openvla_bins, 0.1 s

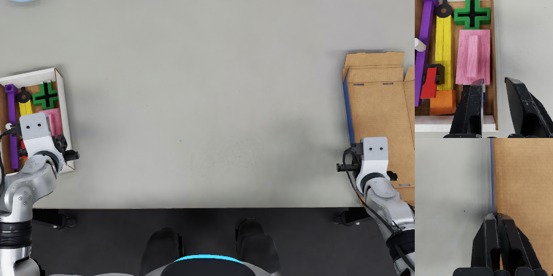R 325 36 932, 2 -47 88, 100 -4 -4, 3. L -311 3 879, -14 -39 91, 98 -20 7, 20. Camera 938, 0 -28 -96

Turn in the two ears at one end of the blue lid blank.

120 129 128 128 124 113 0 135 134 127 125 130 142 0
